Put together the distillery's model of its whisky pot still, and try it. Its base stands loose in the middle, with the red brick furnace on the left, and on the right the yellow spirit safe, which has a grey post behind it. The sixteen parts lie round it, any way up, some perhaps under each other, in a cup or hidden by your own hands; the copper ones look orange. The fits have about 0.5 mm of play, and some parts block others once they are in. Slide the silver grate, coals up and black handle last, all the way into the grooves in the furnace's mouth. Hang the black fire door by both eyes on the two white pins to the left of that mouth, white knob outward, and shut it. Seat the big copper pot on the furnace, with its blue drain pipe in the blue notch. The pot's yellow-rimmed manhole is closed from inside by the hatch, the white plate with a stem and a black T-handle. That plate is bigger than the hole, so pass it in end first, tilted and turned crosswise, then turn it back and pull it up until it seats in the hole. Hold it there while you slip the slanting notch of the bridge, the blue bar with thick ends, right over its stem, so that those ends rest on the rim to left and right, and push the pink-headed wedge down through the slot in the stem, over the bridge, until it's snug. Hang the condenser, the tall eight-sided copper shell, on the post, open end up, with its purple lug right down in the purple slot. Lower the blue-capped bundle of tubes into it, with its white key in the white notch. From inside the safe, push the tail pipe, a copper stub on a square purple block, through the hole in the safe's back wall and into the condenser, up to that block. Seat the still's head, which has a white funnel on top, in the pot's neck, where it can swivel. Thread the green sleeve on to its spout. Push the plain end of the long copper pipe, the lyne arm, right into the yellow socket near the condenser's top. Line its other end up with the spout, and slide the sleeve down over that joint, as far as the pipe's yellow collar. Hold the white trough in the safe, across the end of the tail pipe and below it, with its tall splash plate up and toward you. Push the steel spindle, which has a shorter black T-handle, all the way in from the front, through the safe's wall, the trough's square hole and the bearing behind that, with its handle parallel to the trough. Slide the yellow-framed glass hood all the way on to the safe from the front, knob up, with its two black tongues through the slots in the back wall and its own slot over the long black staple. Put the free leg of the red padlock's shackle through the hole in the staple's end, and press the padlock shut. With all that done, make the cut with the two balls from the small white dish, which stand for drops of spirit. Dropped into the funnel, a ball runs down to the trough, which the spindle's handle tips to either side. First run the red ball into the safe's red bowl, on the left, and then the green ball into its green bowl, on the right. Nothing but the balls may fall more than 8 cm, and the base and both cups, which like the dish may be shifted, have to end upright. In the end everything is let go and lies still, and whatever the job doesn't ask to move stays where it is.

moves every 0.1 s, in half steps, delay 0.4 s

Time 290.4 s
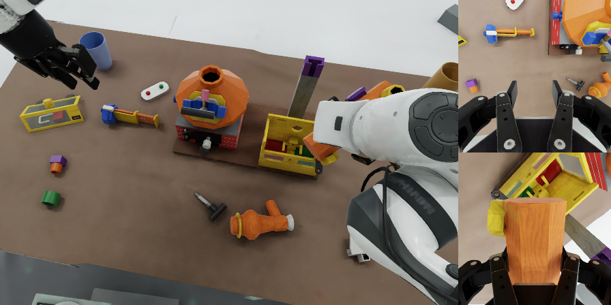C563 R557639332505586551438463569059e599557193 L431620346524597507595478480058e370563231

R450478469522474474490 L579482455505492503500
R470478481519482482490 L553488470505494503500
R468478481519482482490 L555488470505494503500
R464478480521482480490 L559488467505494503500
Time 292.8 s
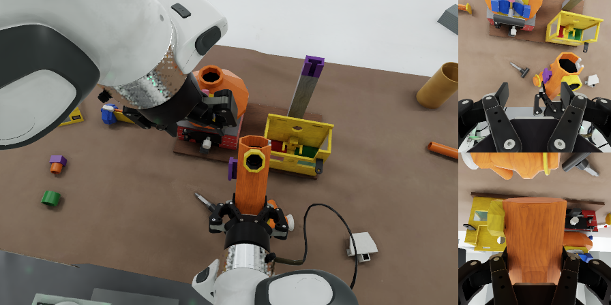C563 R512651299510559580401504509059e590558184 L492603309520596518598481491074e381560229

R470478528510496498490 L529556525503494508500
R473472529510496500490 L520556529503496508500
R475472529510496500490 L511554528503496508500
R475472529510498500490 L509550527503496508500
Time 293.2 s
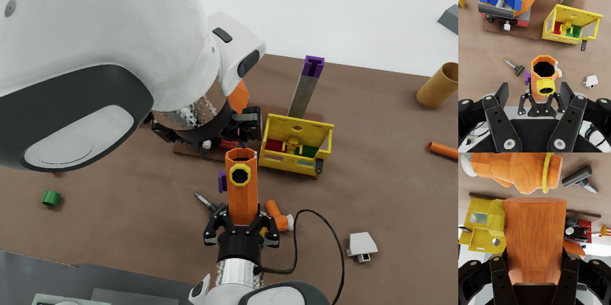C563 R510656297511557582401512505059e587558188 L499607307517597518598483494074e386559231

R475472529510498500490 L511546525503496506500
R478478524508498501490 L511544525501496506500
R483488517 L509544525501496506500
R492498510 L509544525501496508500
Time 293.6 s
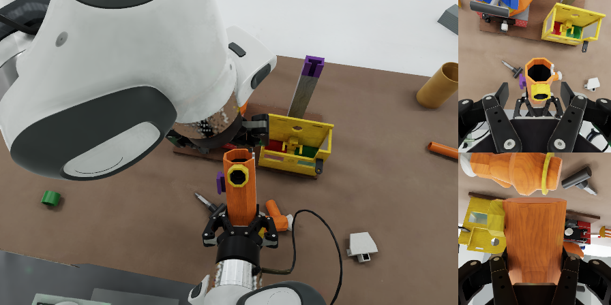C563 R509656297511556582401513504059e587558189 L501612308517597519599484494074e389559232

L510540523501496506500
L510534523503496506500
R501498496 L508530521503496506500
R503496495 L506528521503496506500
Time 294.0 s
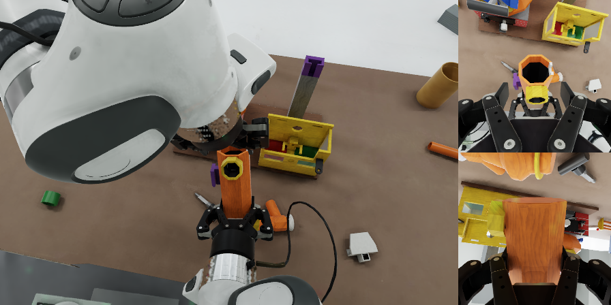C563 R507653300510553584401513504059e586558190 L502614308517597519599484494074e389559232

R504496497 L506526519501496506500
R504496497 L506526519501496506500
R504496497 L507522517501498506500
R504496497 L506516513
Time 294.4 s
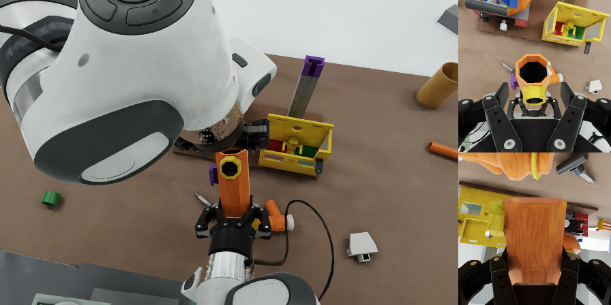C563 R506654301510553584401513504059e585558192 L502616308517597519599484495074e389559232

R504496497 L505508507
R504496497 L503498504
R504496497 L502492502
R504496497 L500490500
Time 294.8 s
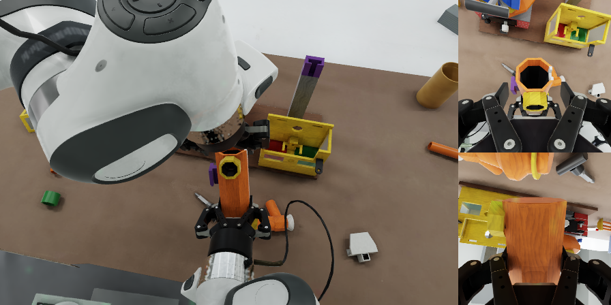C563 R506654301510553584401513504059e585558192 L502619310514597520599486496074e391559232

R504496497 L498494498
R504496497 L498498498
R504498497 L495500497
R504500497 L495500497
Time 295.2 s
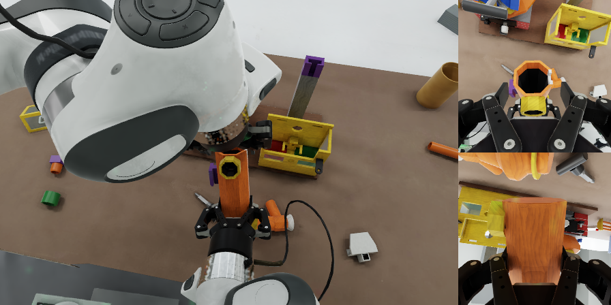C563 R506654301510553584401513504059e585558192 L503620311514597520599487496074e393559233

R504502497 L495500497
R506504497 L498500498
R504504497
R504502497
